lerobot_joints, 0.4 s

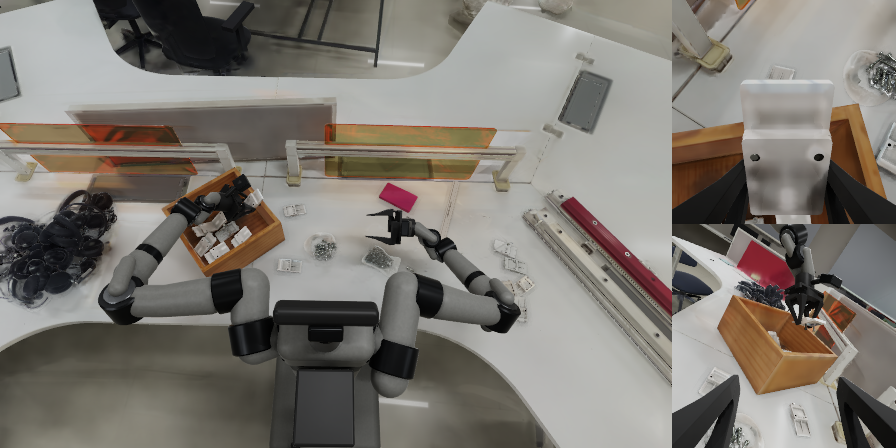R joints -15 72 -37 -106 46 -58 -60, 365 -121 260, -1 100 7, 87 -2 50, 61. L joints -20 90 -21 -119 49 17 -43, 461 268 207, 38 -59 -71, -86 -51 -4, 44. Camera -163 -9 1229, 48 -1 -88, 2 -100 2
{"right_j1.pos": -15.0, "right_j2.pos": 71.5, "right_j3.pos": -37.1, "right_j4.pos": -106.0, "right_j5.pos": 46.0, "right_j6.pos": -58.1, "right_j7.pos": -59.9, "right_grip.pos": 68, "left_j1.pos": -19.8, "left_j2.pos": 89.6, "left_j3.pos": -20.7, "left_j4.pos": -119.4, "left_j5.pos": 49.1, "left_j6.pos": 17.0, "left_j7.pos": -42.6, "left_grip.pos": 49}

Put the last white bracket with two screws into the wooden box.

{"right_j1.pos": -14.9, "right_j2.pos": 71.6, "right_j3.pos": -37.1, "right_j4.pos": -105.9, "right_j5.pos": 46.0, "right_j6.pos": -58.1, "right_j7.pos": -60.0, "right_grip.pos": 69, "left_j1.pos": -21.4, "left_j2.pos": 75.8, "left_j3.pos": -19.4, "left_j4.pos": -107.4, "left_j5.pos": 35.4, "left_j6.pos": 32.2, "left_j7.pos": -47.2, "left_grip.pos": 0}
